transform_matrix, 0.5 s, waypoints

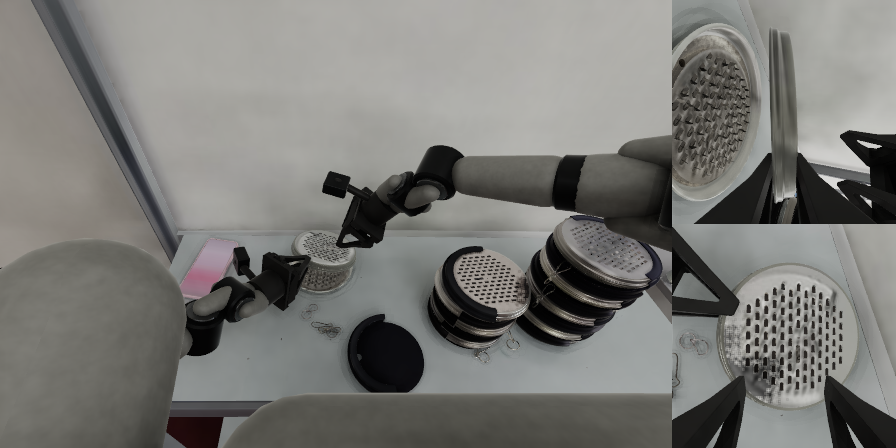R 525 32 126, 14 55 -82, 97 -25 0, 50. L 491 113 78, 77 -58 -27, 22 -16 96, 14. Base. Camera 65 63 618, 71 -2 -71, -1 -100 2
right matrix: 0.206 0.968 0.140 0.525 0.795 -0.249 0.553 0.032 0.571 -0.003 -0.821 0.126; gripper: 0.050
left matrix: 0.598 0.221 0.771 0.491 0.802 -0.158 -0.577 0.113 -0.005 0.962 -0.272 0.078; gripper: 0.014
base: 0.000 0.000 0.000

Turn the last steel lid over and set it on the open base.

right matrix: 0.195 0.970 0.146 0.526 0.799 -0.243 0.550 0.032 0.569 0.009 -0.822 0.127
left matrix: 0.598 0.221 0.771 0.488 0.802 -0.158 -0.577 0.115 -0.005 0.962 -0.272 0.071; gripper: 0.000
base: 0.000 0.000 -0.001
